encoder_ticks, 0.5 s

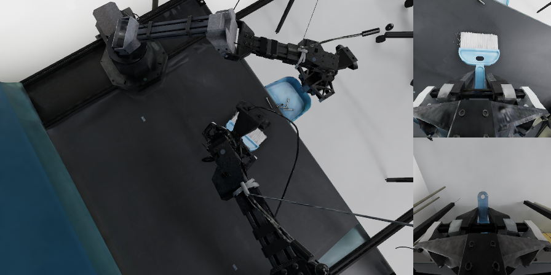R joints 51 68 -57 5 73 -41, -482 -84 -49, -12 -1 -99, 0 100 -1, 22. L joints -6 33 -16 -16 70 72, -108 -38 88, -27 -2 -96, -29 95 6, 24. Camera 11 9 792, -10 -15 -98, -85 53 0
2625,2825,1399,2107,2881,1584,22,1978,2429,1867,1861,2844,2866,24

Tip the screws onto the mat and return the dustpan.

2614,2816,1403,2108,2884,1588,0,1888,2525,1726,1883,2882,2769,0
